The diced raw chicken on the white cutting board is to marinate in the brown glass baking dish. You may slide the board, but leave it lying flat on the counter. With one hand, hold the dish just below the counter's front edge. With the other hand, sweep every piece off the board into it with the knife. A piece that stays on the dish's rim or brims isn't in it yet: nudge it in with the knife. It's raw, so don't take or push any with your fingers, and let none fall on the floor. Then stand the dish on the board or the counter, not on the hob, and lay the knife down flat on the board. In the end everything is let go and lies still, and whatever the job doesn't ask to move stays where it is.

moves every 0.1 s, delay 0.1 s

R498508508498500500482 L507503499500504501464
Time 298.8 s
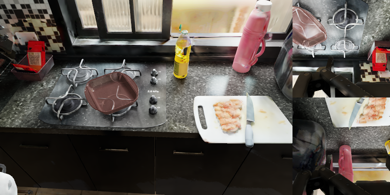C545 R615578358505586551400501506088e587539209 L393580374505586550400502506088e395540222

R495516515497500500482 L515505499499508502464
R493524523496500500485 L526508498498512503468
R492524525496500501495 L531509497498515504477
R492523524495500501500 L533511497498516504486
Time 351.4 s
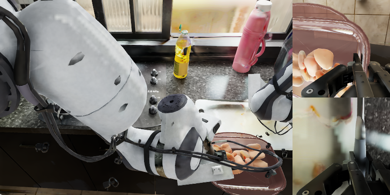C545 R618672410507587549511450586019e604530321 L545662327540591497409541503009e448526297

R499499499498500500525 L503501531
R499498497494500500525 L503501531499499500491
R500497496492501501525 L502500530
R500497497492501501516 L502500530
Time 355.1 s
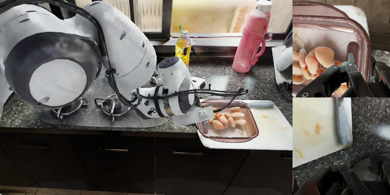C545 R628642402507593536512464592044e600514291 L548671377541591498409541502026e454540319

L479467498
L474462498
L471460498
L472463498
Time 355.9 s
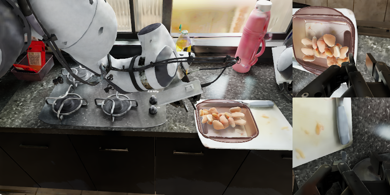C545 R628642402507593536512464592044e600514291 L535644378542591498409542502026e438524310

L497506498
L497505498
L498505499
L499504499
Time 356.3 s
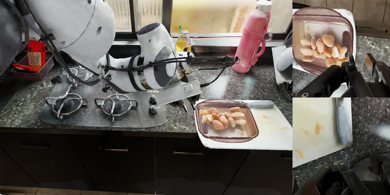C545 R628642402507593536512464592044e600514291 L534645378541591498409541502026e438524310

L499502500
hold
hold
hold
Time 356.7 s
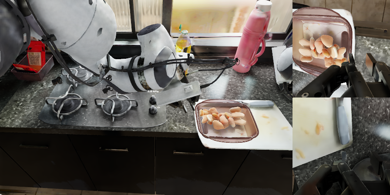C545 R628642402507593536512464592044e600514291 L534645378541591498409541501026e438524310

hold
hold
hold
hold
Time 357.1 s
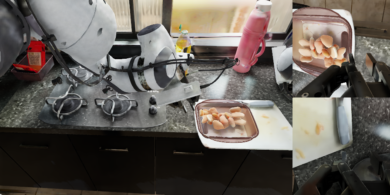C545 R628642402507593536512464592044e600514291 L534645378540591498409541501026e438524310

hold
hold
hold
hold
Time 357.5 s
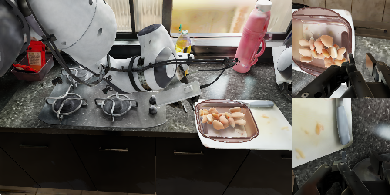C545 R628642402507593536512464592044e600514291 L534645378540591498409540501026e438524310

hold
hold
hold
hold
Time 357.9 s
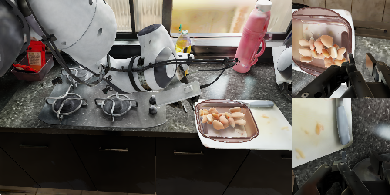C545 R628642402507593536512464592044e600514291 L534645378540591498409540501026e438524310

done
